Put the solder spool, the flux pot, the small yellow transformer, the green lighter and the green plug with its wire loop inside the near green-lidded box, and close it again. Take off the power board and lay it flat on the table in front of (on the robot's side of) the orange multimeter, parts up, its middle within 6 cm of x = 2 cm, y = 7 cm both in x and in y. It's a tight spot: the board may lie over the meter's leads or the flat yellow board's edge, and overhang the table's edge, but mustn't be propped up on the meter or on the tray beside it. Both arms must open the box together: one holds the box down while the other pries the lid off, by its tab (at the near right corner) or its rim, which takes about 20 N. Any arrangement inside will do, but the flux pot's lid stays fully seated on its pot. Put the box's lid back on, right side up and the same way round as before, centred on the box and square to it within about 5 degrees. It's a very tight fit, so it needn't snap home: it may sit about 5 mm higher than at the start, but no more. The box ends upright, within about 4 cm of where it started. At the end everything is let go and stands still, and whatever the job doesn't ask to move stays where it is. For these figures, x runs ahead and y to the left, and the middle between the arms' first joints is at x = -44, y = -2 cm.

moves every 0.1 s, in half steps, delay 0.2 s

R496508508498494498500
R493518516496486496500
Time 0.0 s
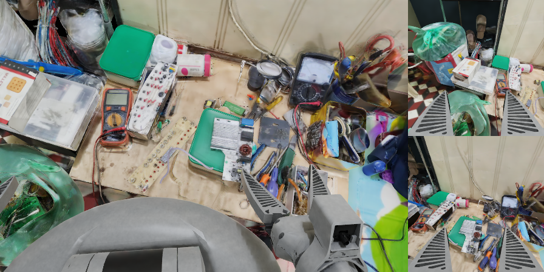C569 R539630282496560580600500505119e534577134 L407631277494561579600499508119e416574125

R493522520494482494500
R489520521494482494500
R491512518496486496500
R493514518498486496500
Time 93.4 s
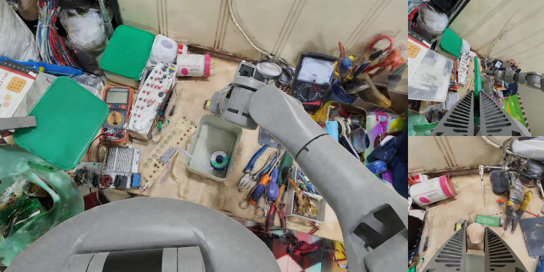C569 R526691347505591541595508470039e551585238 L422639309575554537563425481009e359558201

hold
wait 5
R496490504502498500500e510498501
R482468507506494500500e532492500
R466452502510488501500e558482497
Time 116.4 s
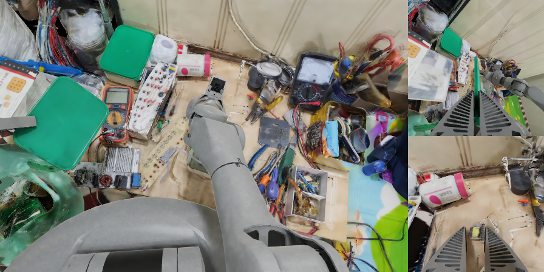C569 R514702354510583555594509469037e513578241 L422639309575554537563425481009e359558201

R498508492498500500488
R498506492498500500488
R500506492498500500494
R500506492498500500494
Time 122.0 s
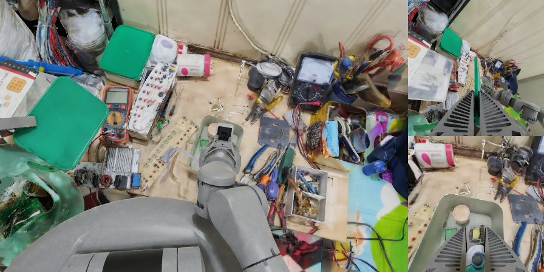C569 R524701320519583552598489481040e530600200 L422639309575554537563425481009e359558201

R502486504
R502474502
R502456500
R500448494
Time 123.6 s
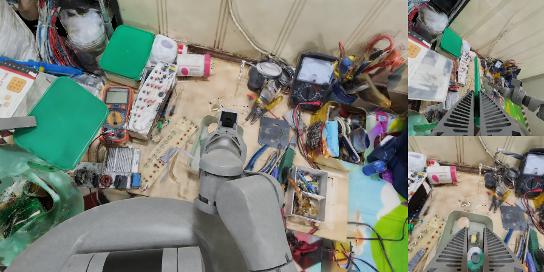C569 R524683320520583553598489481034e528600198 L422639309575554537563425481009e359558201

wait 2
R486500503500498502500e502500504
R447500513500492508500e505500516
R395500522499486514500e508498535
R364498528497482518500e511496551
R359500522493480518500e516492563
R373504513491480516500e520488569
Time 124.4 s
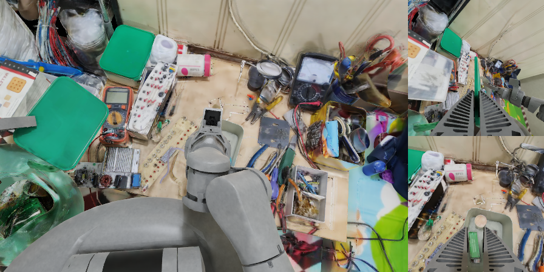C569 R508684321509585552599497488034e529600201 L422639309575554537563425481009e359558201

R398510502489482511500e524486569
R432518494486488507500e524484567
R466522494486492501500e524482565
R494520498488496497500e523482555
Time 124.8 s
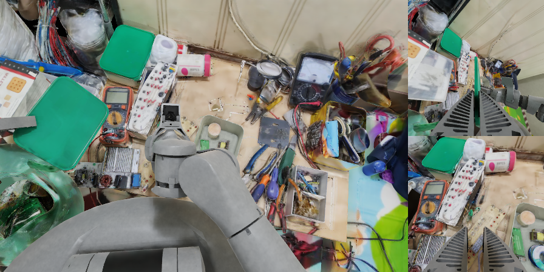C569 R483687319493589545600507502034e532598212 L422639309575554537563425481009e359558201

R510516501490500497500e518484543
R516508507494502498500e512488529
R512500509e505494514
R508498508
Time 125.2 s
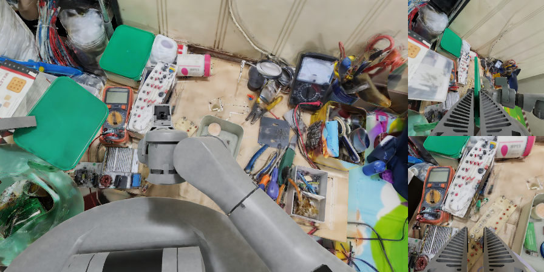C569 R478692316490593535599509505034e536595222 L422639309575554537563425481009e359558201

R504500504
R504498504
R502498504
hold
hold
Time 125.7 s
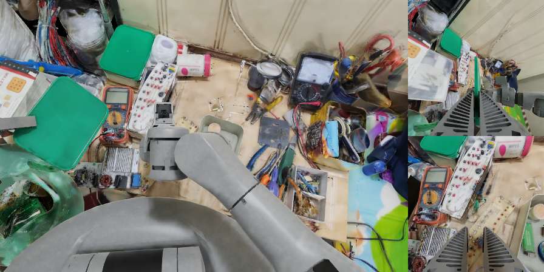C569 R479692316490593534600508505034e537594223 L422639309575554537563425481009e359558201

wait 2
R496512502500500496500
R492520506500500494500
R487520509500500492500
R485516509502500494500
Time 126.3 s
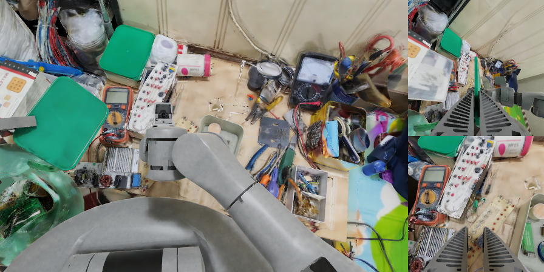C569 R479694316492594534600507505034e535594224 L422639309575554537563425481009e359558201

R485514509502500496500
R489514509500500496500
R491512510
R491510510502500496500
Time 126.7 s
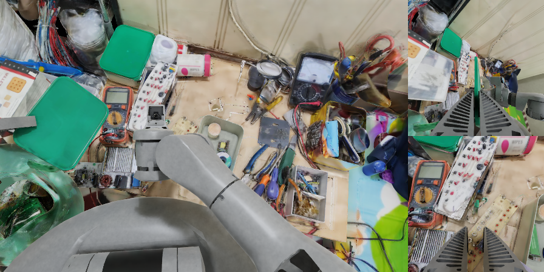C569 R478698318497594534600502504034e530593226 L422639309575554537563425481009e359558201

R494508506e476496501
R492506506
R492510500498498500500
R496512500
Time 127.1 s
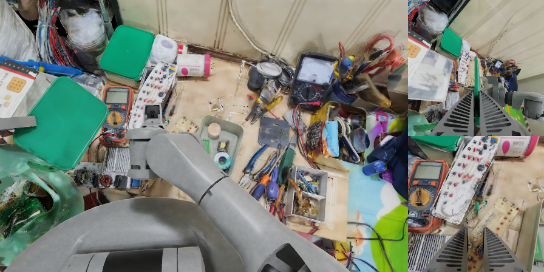C569 R477700320499593536600499504034e526591228 L422639309575554537563425481009e359558201

R496508506500498498500
R496506506
R494502506502500498500
R498500506e486498499
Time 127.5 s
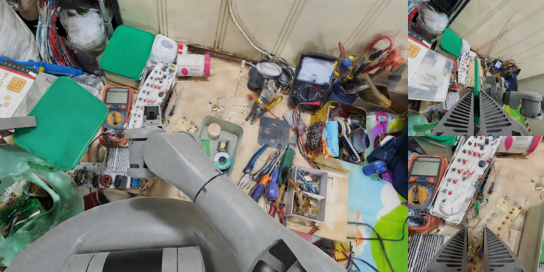C569 R477702320500594534600499504034e524590229 L422639309575554537563425481009e359558201

hold
R500504496
R504506496
R506504498
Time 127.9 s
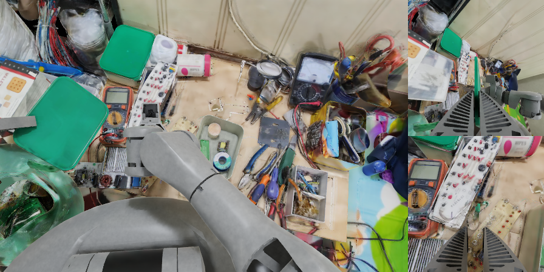C569 R477702321501593536600498504034e522590229 L422639309575554537563425481009e359558201

R508502500
R508502502
R506500502
R508500502
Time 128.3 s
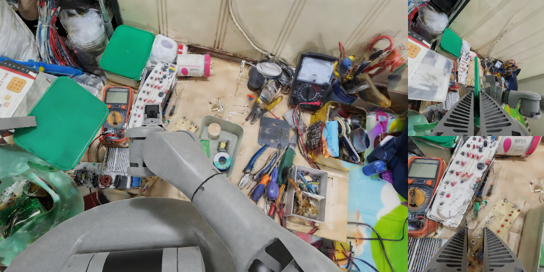C569 R478702321501594535600498504034e522590229 L422639309575554537563425481009e359558201

R510500505
R506500502
hold
hold
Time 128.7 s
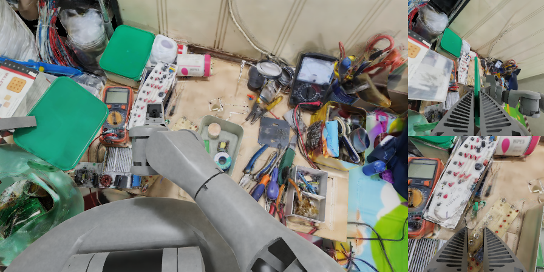C569 R479702322501593535600498504034e523590229 L422639309575554537563425481009e359558201

hold
hold
hold
hold
R494500498498494504500
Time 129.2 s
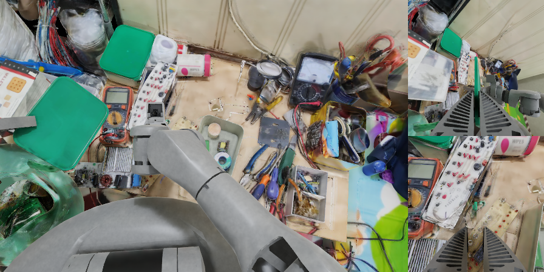C569 R479702322501594535600498504034e523590229 L422639309575554537563425481009e359558201

R486502497498486508500
R488502501497484510500
R492502502496484508500
R500500500500500500500
R500500500500500500500
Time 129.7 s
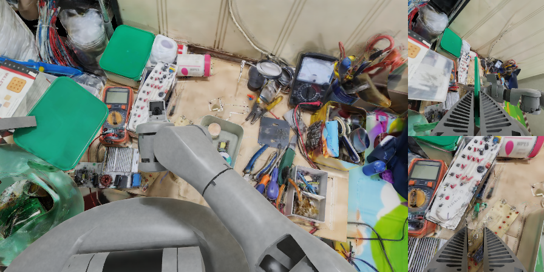C569 R477702322495594534599502511034e525590230 L422639309575554537563425481009e359558201

R479504489498496506500
R490504491
hold
hold
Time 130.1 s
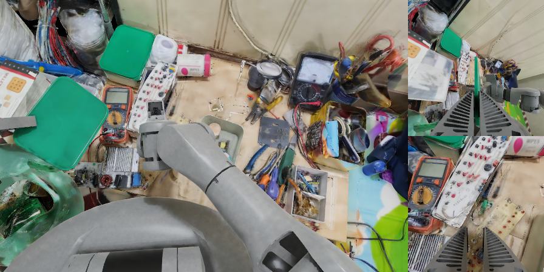C569 R476702322492594534599504513034e526590231 L422639309575554537563425481009e359558201

hold
R498498496
R500494496496500500500
R500494496
R504494500498500506495
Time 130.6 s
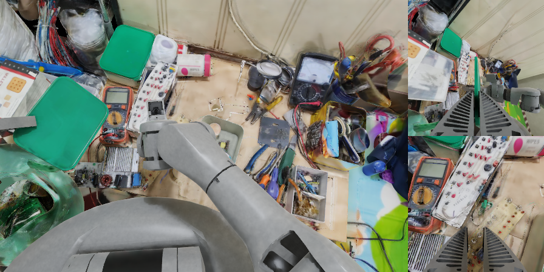C569 R476702321492594533599504513034e527590231 L422639309575554537563425481009e359558201

R504496498497500512495
R510500495497500514493
R508502494498500508493
R508504496497502510493
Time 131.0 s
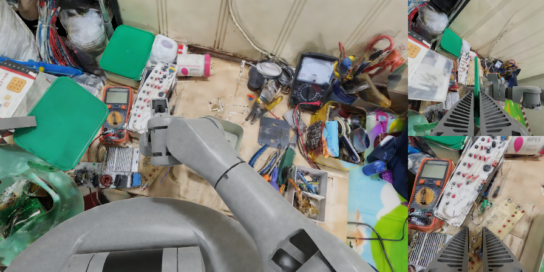C569 R476701321488594531599508513029e529590231 L422639309575554537563425481009e359558201

R504504500497502514493
R508506502499502512493
R506504506500502506493
R504504508500502504494
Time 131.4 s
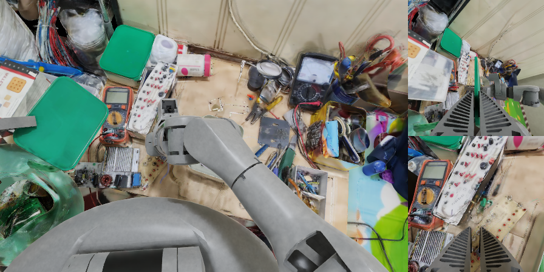C569 R478701321480593530598517513016e533591231 L422639309575554537563425481009e359558201

R499500512500500504495
R497498516
R499498516
R497498514
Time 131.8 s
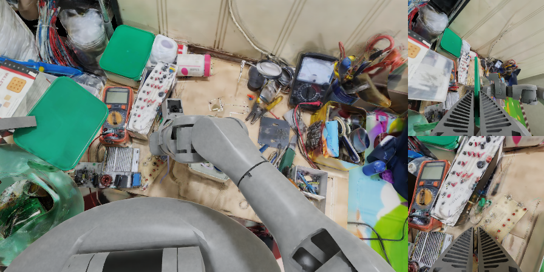C569 R478702322477593529597520513006e534590232 L422639309575554537563425481009e359558201

R497496514
R497496514
R497498516
R497498516
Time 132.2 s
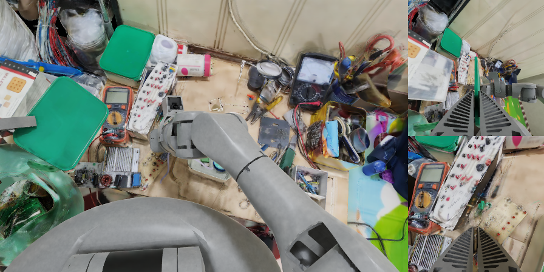C569 R478702323477593528597520513006e533589234 L422639309575554537563425481009e359558201

R497496516
R497496514
R497498514
R497498514
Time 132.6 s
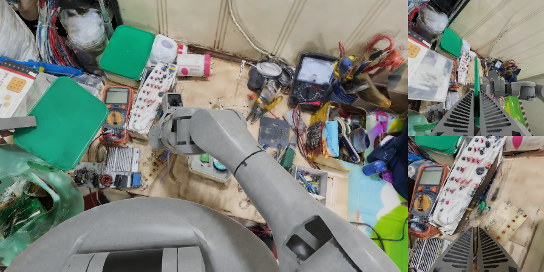C569 R478702325477593528597520513006e532588235 L422639309575554537563425481009e359558201

R497498512
R498498508
R498498506
R498498504
